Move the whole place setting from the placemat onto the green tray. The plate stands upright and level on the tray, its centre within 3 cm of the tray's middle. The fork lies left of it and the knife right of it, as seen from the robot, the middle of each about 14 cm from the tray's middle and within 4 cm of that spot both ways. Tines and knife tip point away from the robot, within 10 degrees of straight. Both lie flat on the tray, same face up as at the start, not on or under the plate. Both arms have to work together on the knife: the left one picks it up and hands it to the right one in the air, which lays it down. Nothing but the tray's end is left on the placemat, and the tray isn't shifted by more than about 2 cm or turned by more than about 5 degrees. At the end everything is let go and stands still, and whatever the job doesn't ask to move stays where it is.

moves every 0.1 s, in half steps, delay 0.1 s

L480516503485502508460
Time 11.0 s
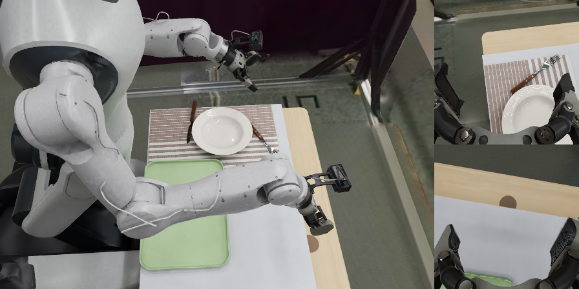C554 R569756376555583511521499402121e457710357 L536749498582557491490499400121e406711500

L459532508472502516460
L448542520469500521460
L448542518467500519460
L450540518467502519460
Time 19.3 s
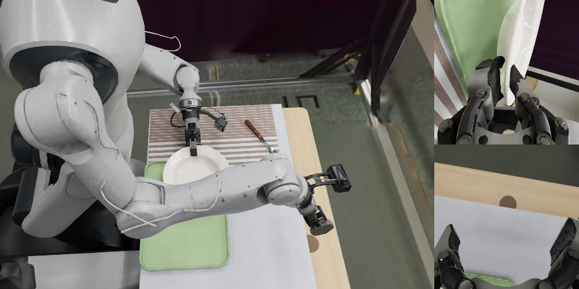C554 R569756376555583511521499402121e457710357 L482784440511544411503410456006e413710508

L486496448498508500495
L482500436500512500495
L478498422500514500495
L485496444498510500495
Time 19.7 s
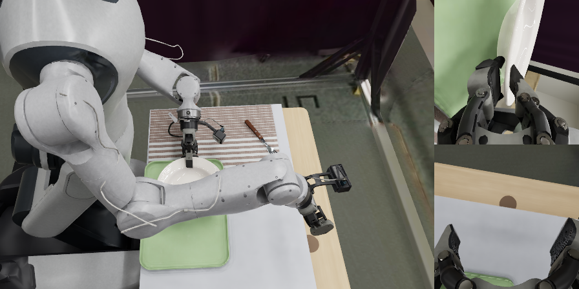C554 R569756376555583511521499402121e457710357 L478784429504544410500410456006e415712504

L490512463
L492528475500504500495e518504471
L490530475
L496522476498502500495
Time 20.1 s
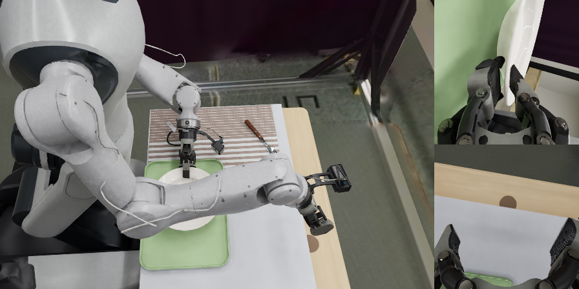C554 R569756376555583511521499402121e457710357 L476787422501544410498410456006e418712499

L497518482
L496510486500504500495
L497510490
L499510492
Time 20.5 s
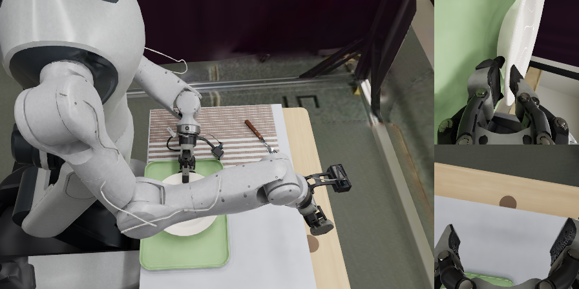C554 R569756376555583511521499402121e457710357 L476791420500544410497410457006e421713497

L499514494
L499512494
L499508494
L497508494
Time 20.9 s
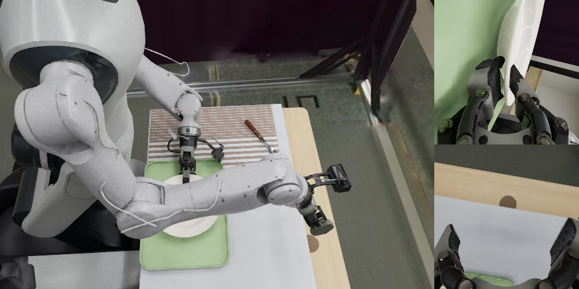C554 R569756376555583511521499402121e457710357 L476793420499543410497410457006e423713496

L495508495500500502519
L495506497500500502518
L495504497500500502515
L495502497
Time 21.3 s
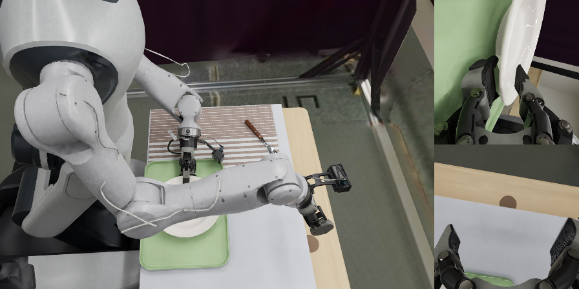C554 R569756376555583511521499402121e457710357 L477794420500543410497410457021e424713495

L495502497
L495502497
L496502499
L496502499
